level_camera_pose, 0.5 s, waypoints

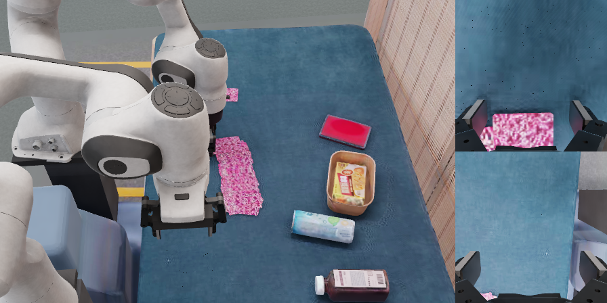R -79 837 498, -3 100 -3, -100 -3 -8, 85. L -57 1123 950, -5 100 -2, -14 1 99, 72. Camera 1142, 0 77 63, 100 0 0
R480709374497600497400497492085 L486781488495600498486501599072

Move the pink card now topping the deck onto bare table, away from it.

L486782487495600498486501599072
